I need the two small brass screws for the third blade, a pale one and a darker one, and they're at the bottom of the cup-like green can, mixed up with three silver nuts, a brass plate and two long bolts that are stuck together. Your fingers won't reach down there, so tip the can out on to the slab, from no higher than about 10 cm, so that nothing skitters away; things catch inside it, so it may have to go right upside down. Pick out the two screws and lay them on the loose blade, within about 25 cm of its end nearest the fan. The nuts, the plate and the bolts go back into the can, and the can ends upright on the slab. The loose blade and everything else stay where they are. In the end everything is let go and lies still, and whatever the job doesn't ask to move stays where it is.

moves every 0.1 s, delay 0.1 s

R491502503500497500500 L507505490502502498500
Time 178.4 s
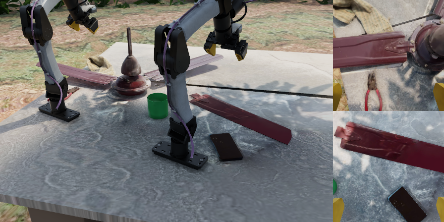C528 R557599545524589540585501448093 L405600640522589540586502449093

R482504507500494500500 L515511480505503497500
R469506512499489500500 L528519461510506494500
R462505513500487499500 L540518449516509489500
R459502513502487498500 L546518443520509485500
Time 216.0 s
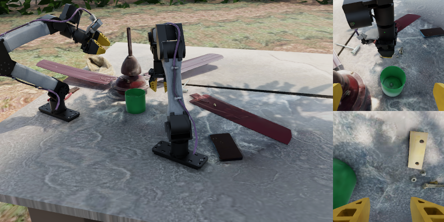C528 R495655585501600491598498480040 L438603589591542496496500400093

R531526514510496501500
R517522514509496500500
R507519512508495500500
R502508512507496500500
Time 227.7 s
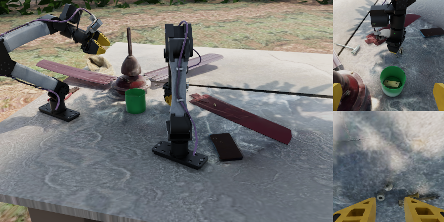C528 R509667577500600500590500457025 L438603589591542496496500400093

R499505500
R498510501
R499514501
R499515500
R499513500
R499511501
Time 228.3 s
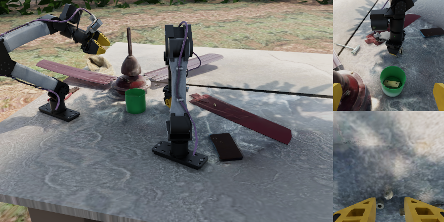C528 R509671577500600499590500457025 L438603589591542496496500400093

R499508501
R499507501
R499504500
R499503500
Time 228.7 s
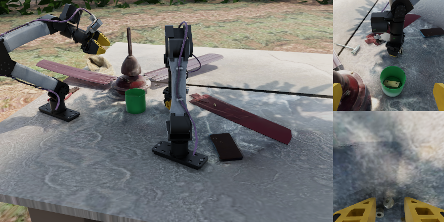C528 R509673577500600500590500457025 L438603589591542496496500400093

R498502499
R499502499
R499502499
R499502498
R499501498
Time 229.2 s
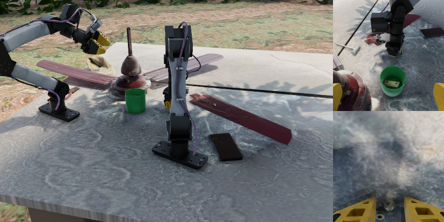C528 R509674577500600500590500457025 L438603589591542496496500400093

hold
hold
hold
R499500500499500500474
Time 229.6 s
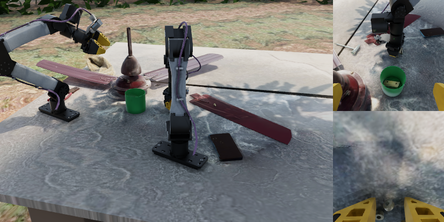C528 R509674577500600500590500457025 L438603589591542496496500400093

R499500500500500500475
R499500500500500500491
R499499500500500500491
R500499500500500500491
R500486500
R500474500
R494453501500498500491
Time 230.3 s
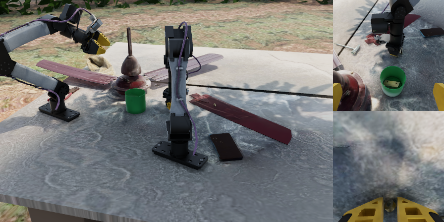C528 R509674577500600499590500457010 L438603589591542496496500400093

R488434504501497500491
R469423506502491500491
R451420503501485500491
R433436500499479500491
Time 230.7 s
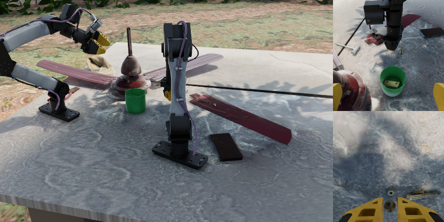C528 R504659582500600501592501461010 L438603589591542496496500400093

R426454497497477499491
R427480496495477498491
R429502498493477497491
R446510497493482497491
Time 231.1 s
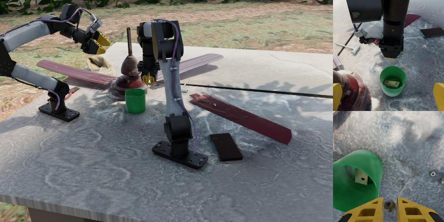C528 R478645585498600505599502486010 L438603589591542496496500400093

R460506498495485498491
R481498497498491499491
R492493497499495499491
R500493496499497499491
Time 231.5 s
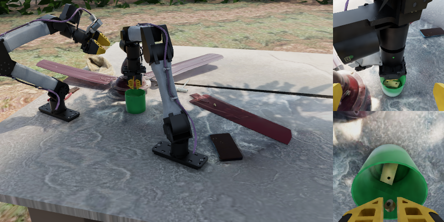C528 R465649585500600500600500499010 L438603589591542496496500400093

R500493497
R499494498
R499494498
R499495498
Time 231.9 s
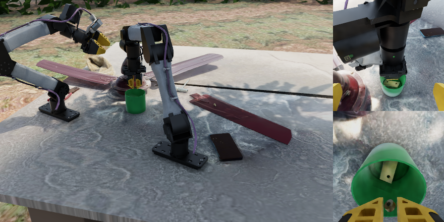C528 R465648585500600500600500500010 L438603589591542496496500400093

R500498497
R500500498
hold
hold
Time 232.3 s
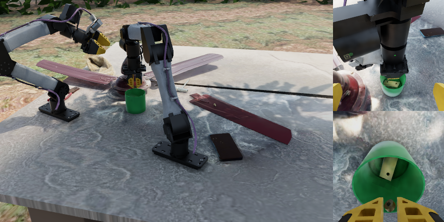C528 R465648585500600499600500501010 L438603589591542496496500400093

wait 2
R499508501
R498515501
R498525501
R498533501
R498534503
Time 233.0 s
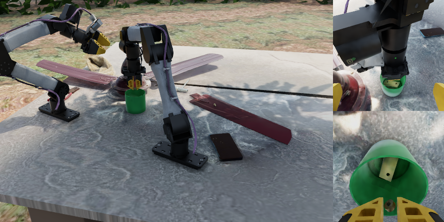C528 R465651584501600498600499502010 L438603589591542496496500400093

R497531506
R497521507503501502491
R497513507503501502491
R498508506503501502514
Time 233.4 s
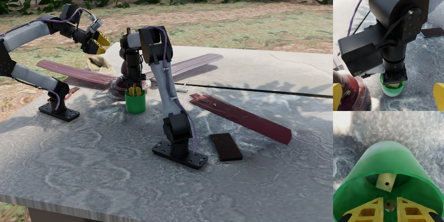C528 R465658583501600497600499502010 L438603589591542496496500400093

R499507504502501501508
R499507503502501501505
R500506502
R500505502
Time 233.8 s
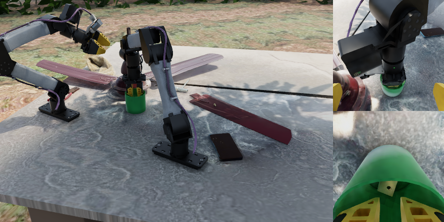C528 R464659584501600498600499502017 L438603589591542496496500400093

R500501502
R500499502
R500486501
R500473501
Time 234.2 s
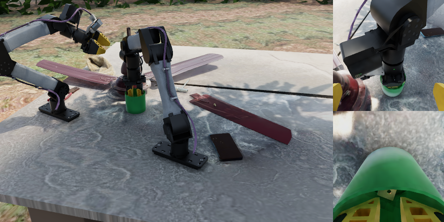C528 R464660584500600499600500502017 L438603589591542496496500400093

R503452500500500500500
R505435498500499500500
R533447485498489499500
R562467472496479497500
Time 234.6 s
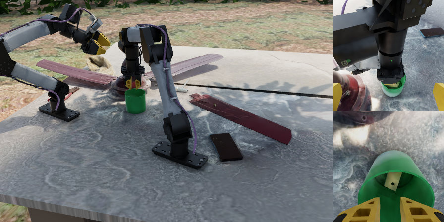C528 R463649588498600504600502504017 L438603589591542496496500400093

R581493463494474496507
R583503469497472498507
R567520479502472501508
R553534489505473502500
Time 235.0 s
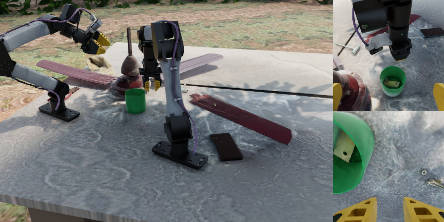C528 R486650577502600494598500522024 L438603589591542496496500400093

R542541497507476502505
R536540504509479502500
R523529511511485502500
R512520515511489502500
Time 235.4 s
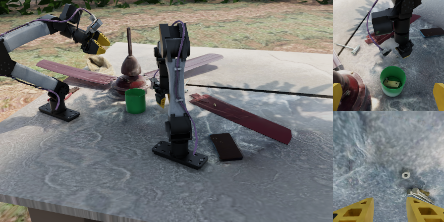C528 R502668570501600491591503542030 L438603589591542496496500400093

R504512516510493501500
R503510513507496501500
R503509508504498500500
R503509505
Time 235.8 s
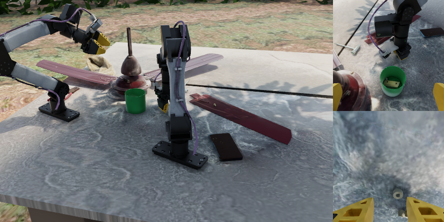C528 R502672573500600498589501546030 L438603589591542496496500400093

R504507503
R504505501
R504503500
R504502500
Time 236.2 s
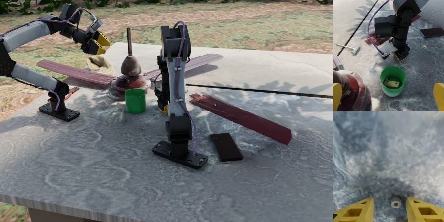C528 R502673574500600500588500547030 L438603589591542496496500400093

R504502499
R504501498
R504501499
R502500499
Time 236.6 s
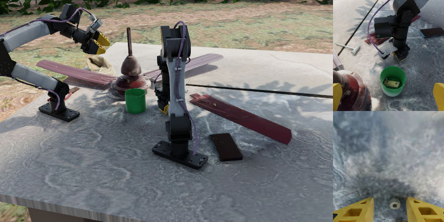C528 R502674574500600499588500547030 L438603589591542496496500400093

hold
hold
hold
R500500499500500500477
R500500499500500500477
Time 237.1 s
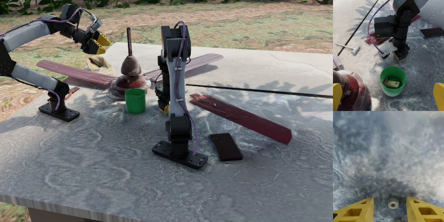C528 R502674574500600499588500547024 L438603589591542496496500400093

R500500499500500500489
hold
hold
hold
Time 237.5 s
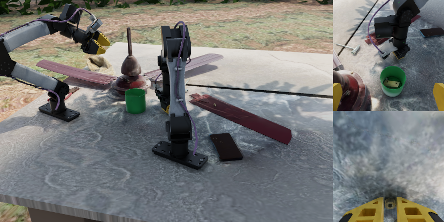C528 R502674574500600499588500547009 L438603589591542496496500400093

R500488499
R500476499
R496455501500499500500
R492436503501498500500
R475421510503493501500
R461416509503489501500
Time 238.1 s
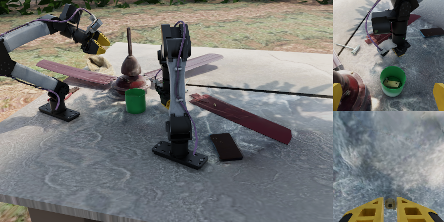C528 R502663577500600499588501548009 L438603589591542496496500400093

R441434507500483500500
R430454504498481499500
R428482503495481498500
R430503504493481498500
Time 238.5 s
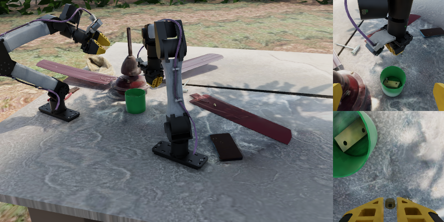C528 R483646583498600505577498563009 L438603589591542496496500400093

R447508503494486498500
R460503503496489498500
R479495501498494499500
R490492499499497500500
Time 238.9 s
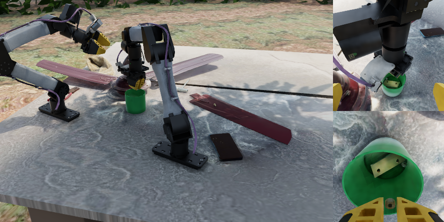C528 R465650585500600500566500575009 L438603589591542496496500400093

R496493496
R497494496
R496494497
R496494497
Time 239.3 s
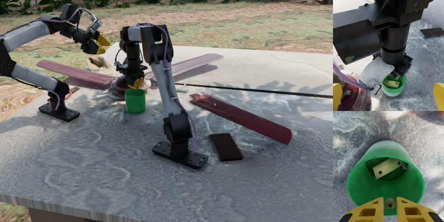C528 R465649585500600499566500575009 L438603589591542496496500400093

R496495498
R496497498
R497499498
R498500499
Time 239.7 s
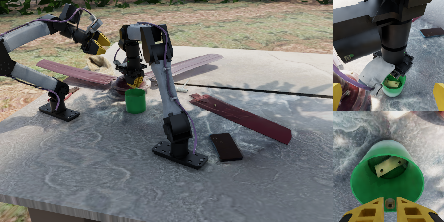C528 R464648585500600499565500576009 L438603589591542496496500400093

hold
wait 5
R498508500
R497515500
R497525500
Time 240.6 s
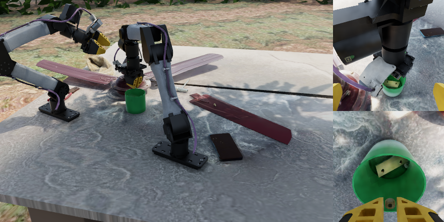C528 R464648584500600499565501576009 L438603589591542496496500400093

R497533501
R497534503
R497531505
R497521506503500501500
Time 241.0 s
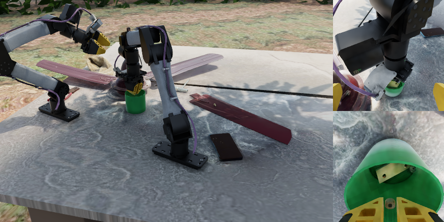C528 R464656583502600496565502576009 L438603589591542496496500400093

R497513506503500501500
R497508505503500501508
R498506503503500501508
R498506502502500501506
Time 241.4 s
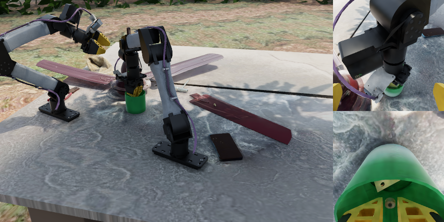C528 R463659584501600498565501576014 L438603589591542496496500400093

R499506501
R499503502
R499501502
R500486501
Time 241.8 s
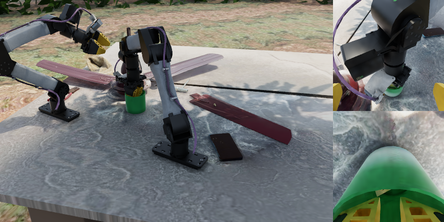C528 R463661584501600498564501576017 L438603589591542496496500400093

R500472501
R503451499
R507433497
R535446483498494499500
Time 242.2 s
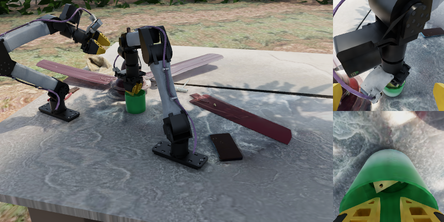C528 R462654586499600501564499576017 L438603589591542496496500400093

R563464469496488498500
R584485459495484497500
R590494463498484499500
R581505472502482501506
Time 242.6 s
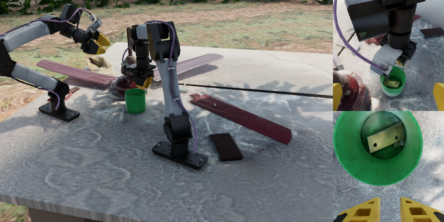C528 R479647578501600496557502582017 L438603589591542496496500400093

R570514479505481502506
R566519484506480502506
R566521486507480502500
R555522492508482501500
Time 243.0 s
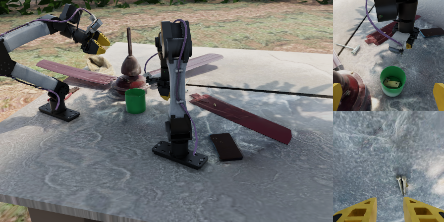C528 R503655567501600492546507589024 L438603589591542496496500400093

R544525496508485501500
R525523503508488500500
R513520507507492500500
R506510509506495499500
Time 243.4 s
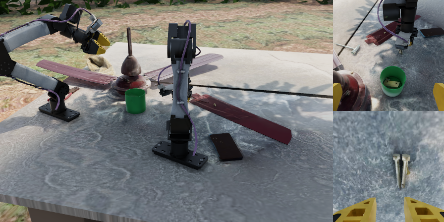C528 R516665563500600494534505594025 L438603589591542496496500400093

R506503508505498499500
R505500504
R505500501
R505499498
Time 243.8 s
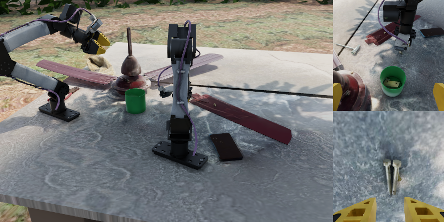C528 R516667566500600500531500595025 L438603589591542496496500400093

R505499498
R505499497
R504499498
R502499498
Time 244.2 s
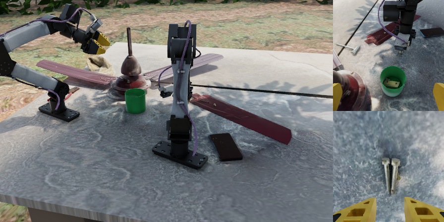C528 R517667566500600500531500595025 L438603589591542496496500400093

R501499498
R501499499
R501499499
R501498499
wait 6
R499503500
R499507501
R499511501
R499515501
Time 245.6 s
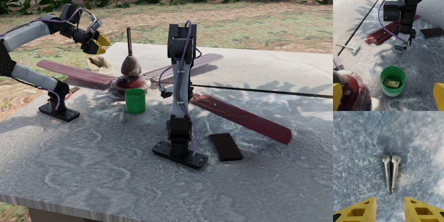C528 R517668565500600499531500595025 L438603589591542496496500400093

R499517502
R499517505
R499516506
R500516506
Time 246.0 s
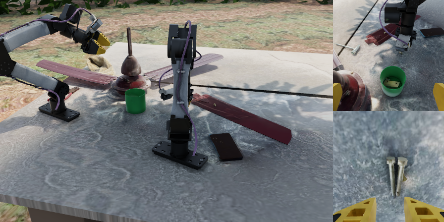C528 R517670564500600499531501595025 L438603589591542496496500400093

R499514505
R499513504
R499511504
R499511503
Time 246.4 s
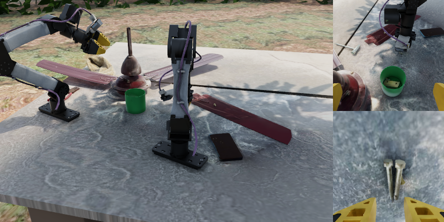C528 R517671565501600500531500595025 L438603589591542496496500400093

R499511503
R499511503
R499509502
R499505502
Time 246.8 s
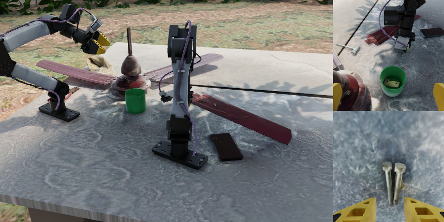C528 R517673565500600499531501595025 L438603589591542496496500400093

R499501502
hold
hold
hold
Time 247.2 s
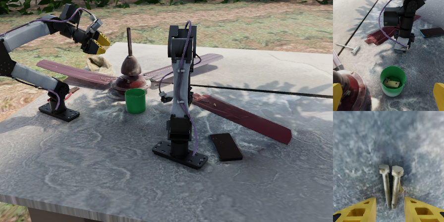C528 R517673566501600500531500595025 L438603589591542496496500400093

hold
R500500500499500501475
R500500500499500501475
R500500500499500500489
R499499500500500500489
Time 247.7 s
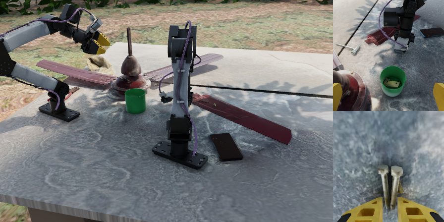C528 R517674566501600500531500595011 L438603589591542496496500400093

R499499500500500501489
R500488500
R500476500
R494458502
R489442504
R469436508501499500490
R449437510
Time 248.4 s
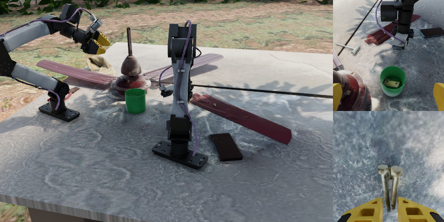C528 R516665568500600499532501595011 L438603589591542496496500400093

R434444510499498500490
R433451508
R435469509495503500490
R434487509494504500490
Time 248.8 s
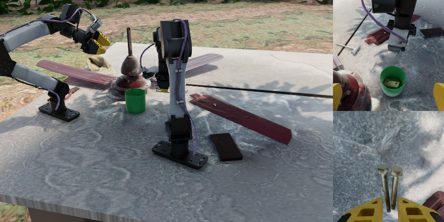C528 R495647577500600505525495597011 L438603589591542496496500400093

R434501509494503499490
R435505511495503499490
R449502509497503500490
R463500507498504500490
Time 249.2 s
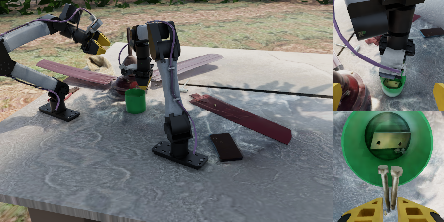C528 R472648582500600501523499597011 L438603589591542496496500400093

R482497500498504500490
R493495497499503500490
R497495495
R497495495
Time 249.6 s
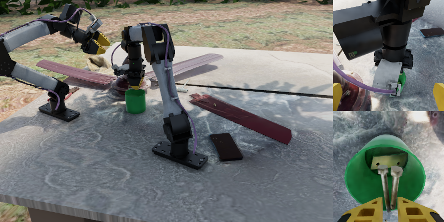C528 R466649584500600500525500597011 L438603589591542496496500400093

R497495495
R497495496
R497495496
R498495498
